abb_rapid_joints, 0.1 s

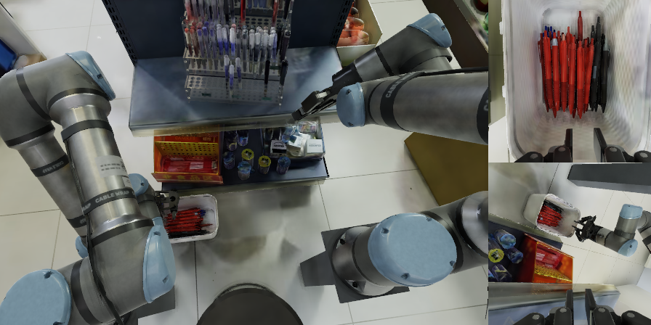R joints -85 -90 -141 -35 136 166, 356 -213 662, -1 72 -70, -36 65 67, 15. L joints -74 -173 -138 38 91 107, 278 253 199, -5 0 -100, -100 1 5, 23. Camera -21 -15 1250, 41 -6 -91, -15 -99 0
T_ROB_R: MoveAbsJ [-84.9,-89.8,-140.6,-35.0,135.8,165.8], vmax, fine, tool0;
T_ROB_R: g_MoveTo 15.1;
T_ROB_L: MoveAbsJ [-73.7,-173.4,-137.7,38.4,90.8,107.0], vmax, fine, tool0;
T_ROB_L: g_MoveTo 23.4;

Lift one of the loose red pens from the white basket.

T_ROB_R: MoveAbsJ [-86.7,-91.3,-139.7,-38.5,138.3,161.6], vmax, fine, tool0;
T_ROB_R: g_MoveTo 15.7;
T_ROB_L: MoveAbsJ [-73.5,-173.9,-137.3,38.5,90.9,107.2], vmax, fine, tool0;
T_ROB_L: g_MoveTo 23.6;
